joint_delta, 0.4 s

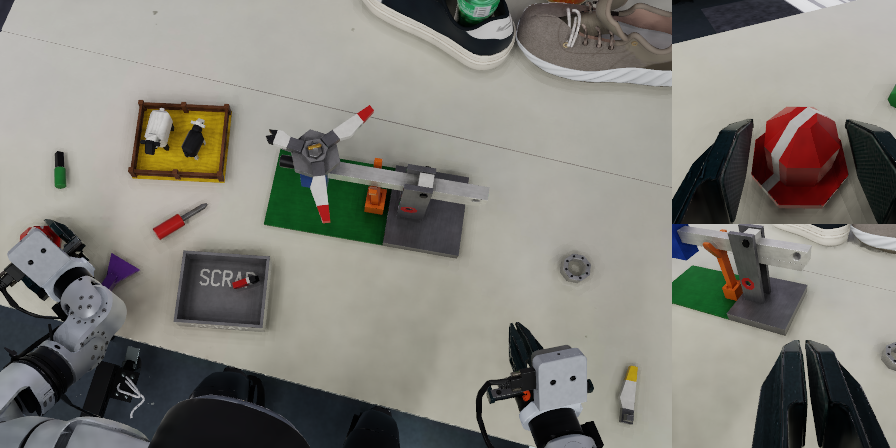R joints 52 -71 -37 -32 72 9 18, 247 -226 149, 83 43 -36, 45 -89 -1, 3. L joints 4 59 -29 0 -72 -29 67, 218 406 24, 44 84 -32, 89 -46 0, 54. Camera 79 -60 947, 28 8 -96, 27 -96 0

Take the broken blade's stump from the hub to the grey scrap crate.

R500500500500500500500499 L530527498399531501585500
